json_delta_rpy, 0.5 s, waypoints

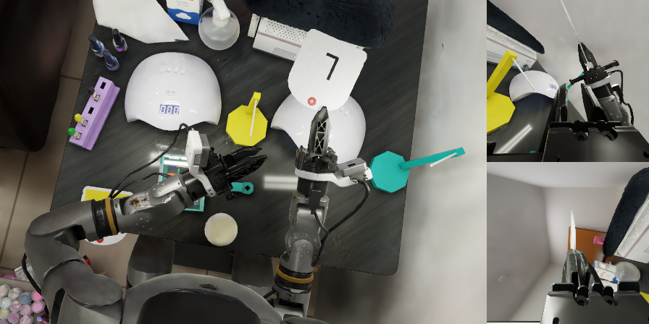R 339 -136 237, 94 9 34, 34 -5 -94, 3. L 265 -52 172, 58 -80 13, -63 -34 70, 20. Camera 146 30 859, 15 -9 -99, 17 -98 11

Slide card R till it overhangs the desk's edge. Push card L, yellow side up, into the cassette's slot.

{"right": {"position": {"x": -1.3, "y": 10.6, "z": 9.1}, "rotation": {"roll": 1.8, "pitch": -1.3, "yaw": 0.7}, "grip": 0.00}, "left": {"position": {"x": 8.6, "y": -1.2, "z": 29.4}, "rotation": {"roll": -8.9, "pitch": 2.3, "yaw": 5.3}, "grip": 0.26}}
